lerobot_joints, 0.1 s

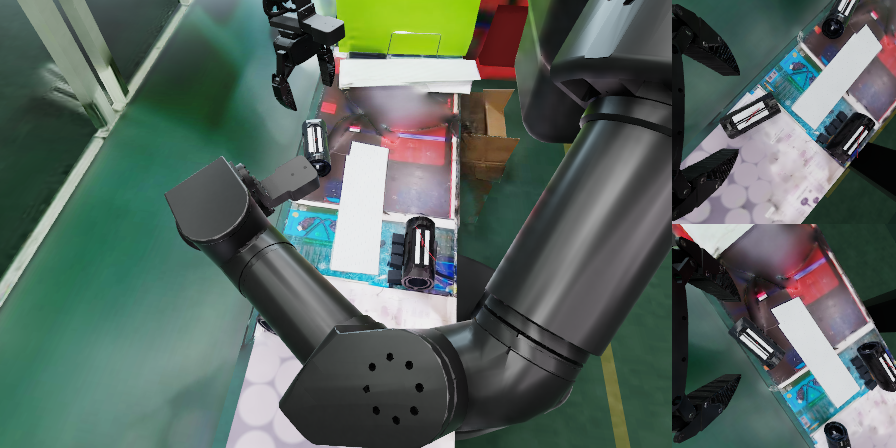R joints -33 -47 45 -82 27 -34 85, 371 -258 151, -18 14 -97, 58 82 1, 105. L joints -39 46 -60 -95 -26 -9 -82, 365 167 153, -17 -14 -98, -65 76 0, 105. Camera 213 518 828, 8 -55 -83, -99 -12 -1
{"right_j1.pos": -33.0, "right_j2.pos": -47.3, "right_j3.pos": 44.6, "right_j4.pos": -82.4, "right_j5.pos": 27.1, "right_j6.pos": -33.7, "right_j7.pos": 84.7, "right_grip.pos": 100, "left_j1.pos": -39.3, "left_j2.pos": 45.8, "left_j3.pos": -60.1, "left_j4.pos": -95.2, "left_j5.pos": -26.1, "left_j6.pos": -8.6, "left_j7.pos": -81.7, "left_grip.pos": 100}

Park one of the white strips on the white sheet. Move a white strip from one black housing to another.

{"right_j1.pos": -34.8, "right_j2.pos": -48.2, "right_j3.pos": 48.3, "right_j4.pos": -84.7, "right_j5.pos": 31.2, "right_j6.pos": -39.4, "right_j7.pos": 82.7, "right_grip.pos": 100, "left_j1.pos": -40.7, "left_j2.pos": 45.5, "left_j3.pos": -62.7, "left_j4.pos": -95.8, "left_j5.pos": -29.8, "left_j6.pos": -15.5, "left_j7.pos": -81.6, "left_grip.pos": 100}
